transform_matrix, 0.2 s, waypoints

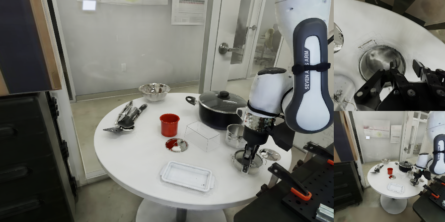R 318 16 37, -2 2 -100, -37 93 2, 40. Camera 38 552 519, 74 -50 -45, -56 -83 2
matrix: -0.929 -0.370 -0.016 0.318 -0.371 0.929 0.018 0.016 0.008 0.023 -1.000 0.037; gripper: 0.040

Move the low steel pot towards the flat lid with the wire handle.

matrix: -0.928 -0.373 -0.010 0.323 -0.373 0.928 0.002 0.013 0.009 0.006 -1.000 0.028
